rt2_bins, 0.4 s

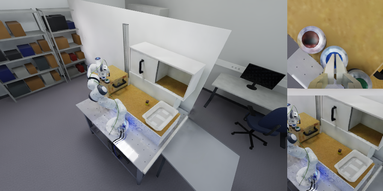R 159 539 266, 23 22 -95, 70 -72 1, 4. Camera -615 -879 1257, 58 48 -66, 67 -74 6

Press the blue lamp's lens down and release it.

0 129 128 125 127 128 128 245
